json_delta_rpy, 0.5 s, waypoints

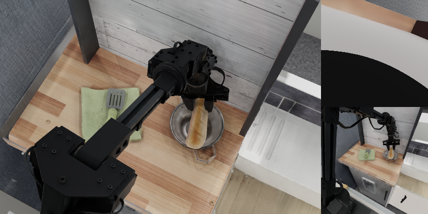R 392 -56 58, 0 -17 -98, 30 -94 17, 24. Camera 89 -133 761, 35 18 -92, 46 -89 0

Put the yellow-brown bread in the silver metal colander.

{"arm": {"position": {"x": 0.1, "y": 0.0, "z": -3.1}, "rotation": {"roll": 0.1, "pitch": 0.4, "yaw": 0.1}, "grip": 0.00}}
